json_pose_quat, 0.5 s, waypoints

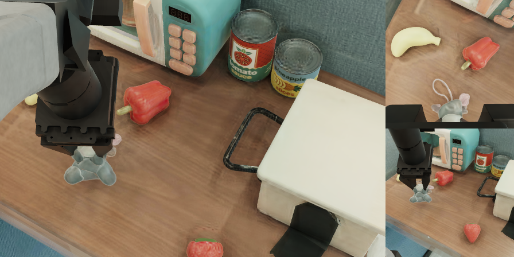R 247 123 61, 30 16 -94, 47 -88 0, 22. Camera 17 -151 606, 49 28 -83, 50 -87 0
{"arm": {"position": [0.247, 0.123, 0.061], "rotation": [0.041, -0.956, -0.237, -0.169], "gripper": 0.022}}

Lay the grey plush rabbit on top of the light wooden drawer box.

{"arm": {"position": [0.268, 0.058, 0.160], "rotation": [0.028, -0.972, -0.166, -0.165], "gripper": 0.011}}
